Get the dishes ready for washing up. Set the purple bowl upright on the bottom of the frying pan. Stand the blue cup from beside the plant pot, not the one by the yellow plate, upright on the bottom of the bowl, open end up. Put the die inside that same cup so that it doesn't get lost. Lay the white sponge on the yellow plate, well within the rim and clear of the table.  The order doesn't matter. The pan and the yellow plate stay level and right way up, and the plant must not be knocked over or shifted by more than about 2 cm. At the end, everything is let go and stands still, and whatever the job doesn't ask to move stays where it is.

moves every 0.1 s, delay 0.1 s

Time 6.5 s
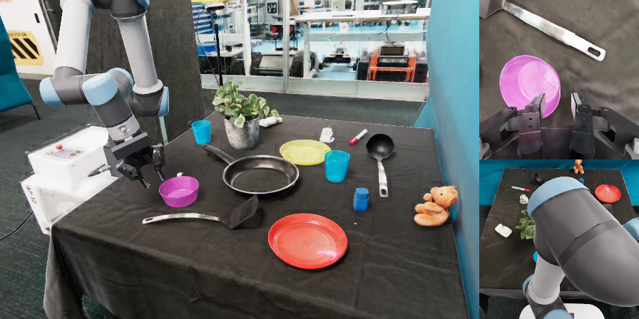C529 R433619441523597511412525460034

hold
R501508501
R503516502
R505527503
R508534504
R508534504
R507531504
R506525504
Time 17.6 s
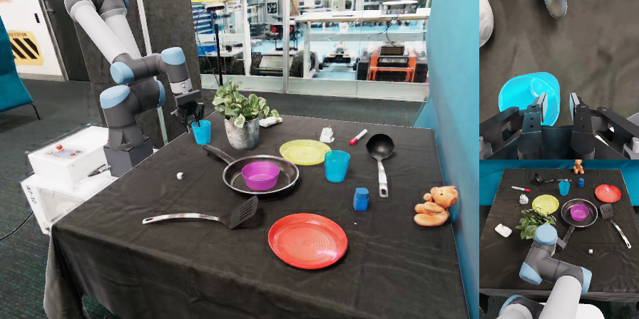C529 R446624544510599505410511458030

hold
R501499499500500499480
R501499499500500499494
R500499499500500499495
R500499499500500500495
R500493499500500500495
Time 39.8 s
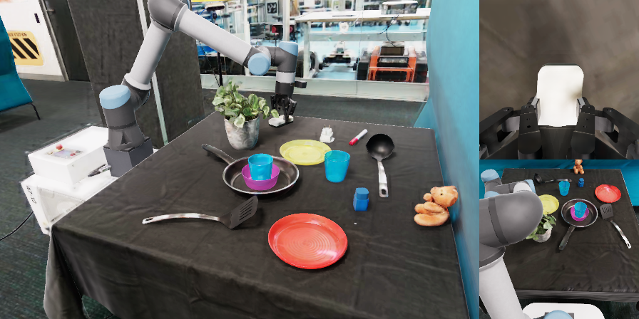C529 R537629563489599492559500419040

R529490392
R525491391
R522491390
R519494397
R517497403
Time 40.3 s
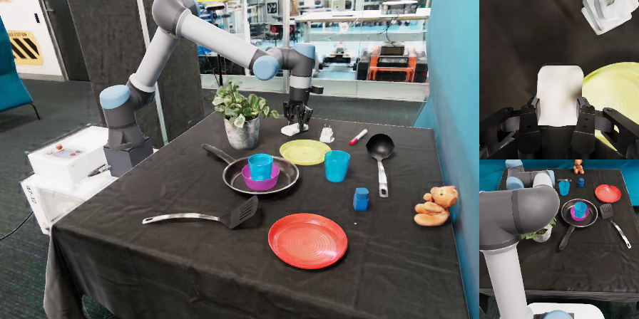C529 R546626531489599492559500419040

R513503423
R510508441
R506508462
R504506478
R503503489
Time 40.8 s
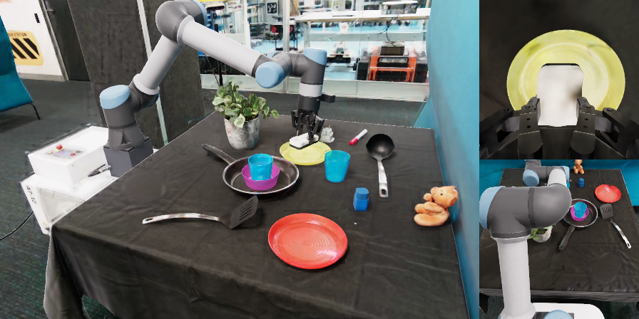C529 R550627509489599492559500419040

R502501495
R502500498
hold
hold
hold
hold
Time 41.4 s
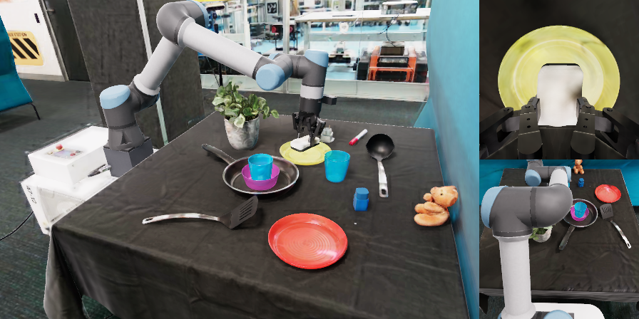C529 R551628507489599492559500419040

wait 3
R500508501
R500516501
R500522501
R500526501
R500524501
R500521501
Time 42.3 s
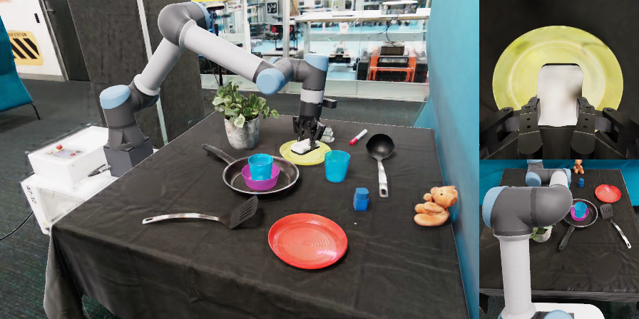C529 R551632507489599492559500419040

R500515501500500500532
R499509501500500500532
R499506501500500500532
R499503501500500500532
R499502501501500500530
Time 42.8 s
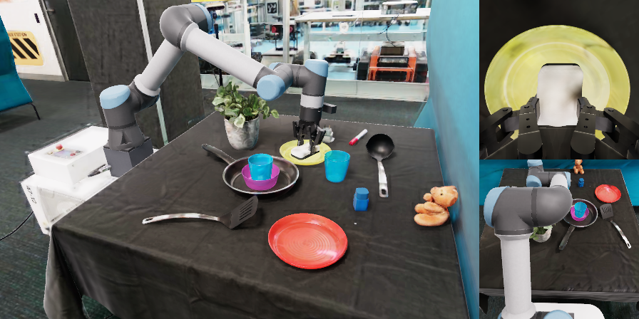C529 R551635507489599492559500419049

R499502501501500500515
R500502501
hold
hold
hold
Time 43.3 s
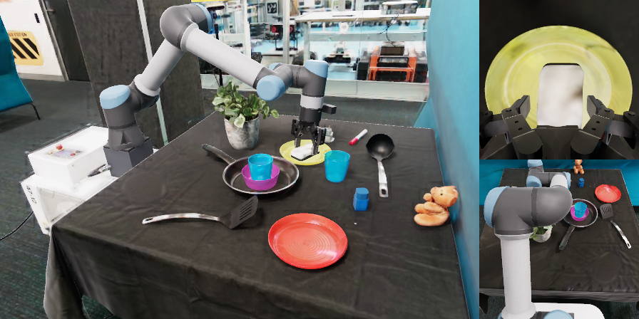C529 R551636507489599492559500419072

R500494500
R500488500
R500473500
R500458499
R501443499
R501432499
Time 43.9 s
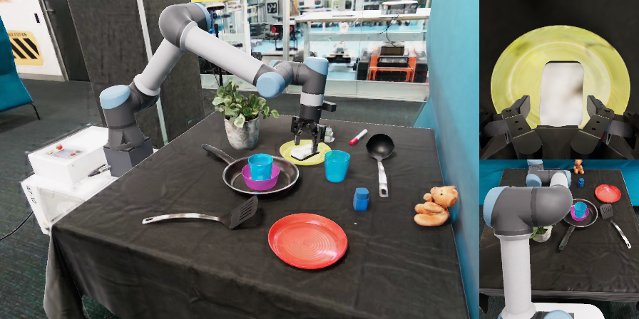C529 R551632507488599493559501419072

R501436499499500500513
R501443499499500499513
R501459499499500499513
R501472500499500499513
R501482500499500499505
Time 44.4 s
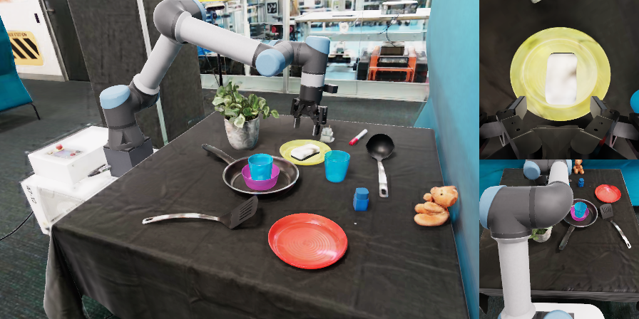C529 R551617507488599493559501419082

R501488500
R501491499
R501492499
R501493499
R501495500
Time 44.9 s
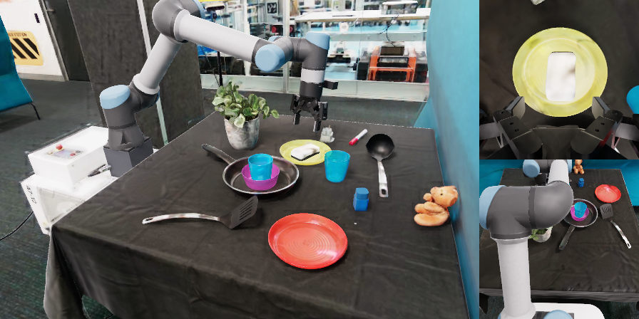C529 R551614507489599493559501419085

R501497500
hold
hold
hold
R500502501
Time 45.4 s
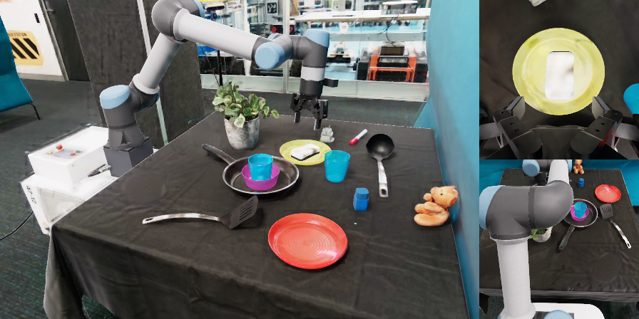C529 R551613507489599492559500419085

R500502501
hold
hold
hold
hold
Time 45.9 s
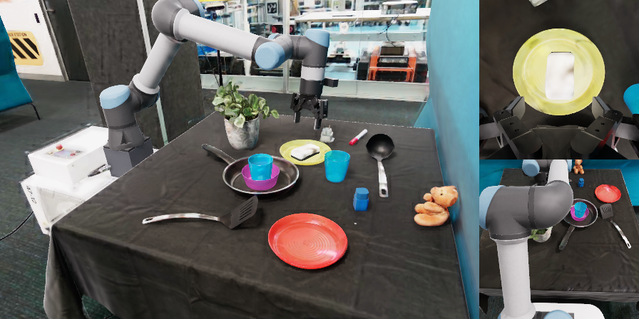C529 R551613507489599492559500419085

hold
hold
hold
hold
hold
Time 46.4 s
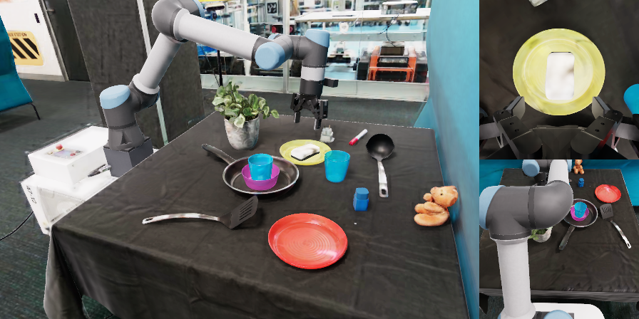C529 R551613507489599492559500419085

hold
hold
hold
hold
hold
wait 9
done
